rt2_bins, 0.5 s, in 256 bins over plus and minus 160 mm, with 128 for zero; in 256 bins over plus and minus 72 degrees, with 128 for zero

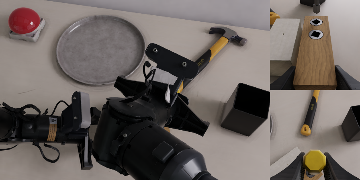R 347 -72 190, 65 -24 -72, -37 -93 -2, 24. L 313 41 43, 30 -82 -48, -94 -34 1, 48. Camera 92 -52 632, 50 9 -86, 19 -98 0

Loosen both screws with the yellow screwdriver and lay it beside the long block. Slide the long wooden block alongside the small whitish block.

0 125 135 123 128 128 128 255 128 128 128 128 128 128 242
